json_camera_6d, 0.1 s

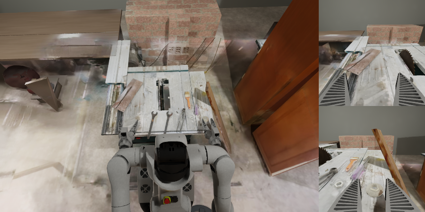R 386 116 1355, -7 -71 70, 100 -7 3, 63. L -224 115 1224, -4 -61 79, 100 -4 2, 119. Camera 1292, -1 -49 -87
{"right": {"position": [0.386, 0.116, 1.355], "rotation": [-0.029, -0.704, -0.709, 0.997, -0.070, 0.029], "gripper": 0.063}, "left": {"position": [-0.224, 0.115, 1.224], "rotation": [-0.023, -0.792, -0.610, 0.999, -0.042, 0.017], "gripper": 0.119}}

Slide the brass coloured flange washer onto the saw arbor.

{"right": {"position": [0.390, 0.115, 1.358], "rotation": [-0.029, -0.702, -0.712, 0.997, -0.068, 0.027], "gripper": 0.063}, "left": {"position": [-0.224, 0.115, 1.224], "rotation": [-0.023, -0.792, -0.610, 0.999, -0.042, 0.017], "gripper": 0.119}}
